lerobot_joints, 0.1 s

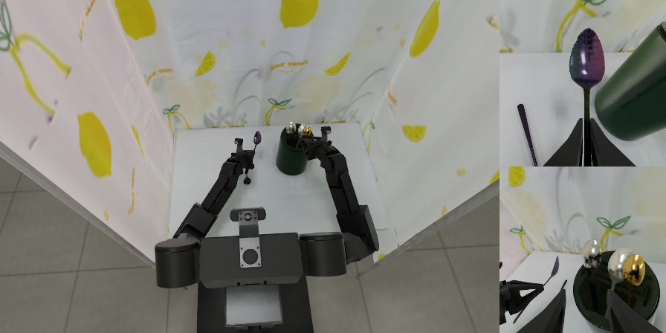R joints -21 35 5 -114 -60 -9 54, 489 -243 290, 84 46 -29, 38 -88 -30, 37. L joints 28 -5 -36 91 38 19 -43, 533 -33 145, 72 -54 -43, -41 -83 37, 7. Camera -198 -1 1287, 50 -1 -87, -5 -100 -2
{"right_j1.pos": -20.7, "right_j2.pos": 34.9, "right_j3.pos": 4.6, "right_j4.pos": -114.2, "right_j5.pos": -59.6, "right_j6.pos": -9.3, "right_j7.pos": 53.5, "right_grip.pos": 37, "left_j1.pos": 27.9, "left_j2.pos": -4.9, "left_j3.pos": -36.0, "left_j4.pos": 91.4, "left_j5.pos": 37.7, "left_j6.pos": 18.7, "left_j7.pos": -43.2, "left_grip.pos": 7}

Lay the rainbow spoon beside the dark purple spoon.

{"right_j1.pos": -20.4, "right_j2.pos": 32.8, "right_j3.pos": 9.4, "right_j4.pos": -118.6, "right_j5.pos": -45.4, "right_j6.pos": -19.2, "right_j7.pos": 56.6, "right_grip.pos": 35, "left_j1.pos": 28.7, "left_j2.pos": -4.0, "left_j3.pos": -38.8, "left_j4.pos": 86.4, "left_j5.pos": 28.8, "left_j6.pos": 27.6, "left_j7.pos": -45.9, "left_grip.pos": 0}
